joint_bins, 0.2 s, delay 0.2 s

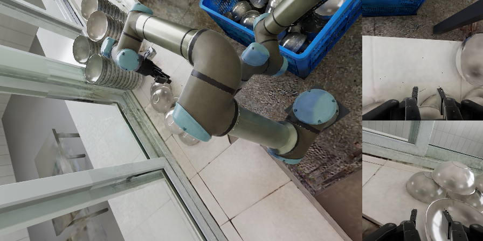R joints 146 -48 92 -195 -66 152, 260 547 75, 11 89 -44, 97 0 24, 40. L joints 108 -64 69 -78 -84 -72, 511 613 120, -33 0 -94, -94 0 33, 30. Camera -61 319 879, 40 40 -83, -54 -63 -56

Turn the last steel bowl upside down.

128 132 124 128 128 128 115 128 128 128 128 128 128 88
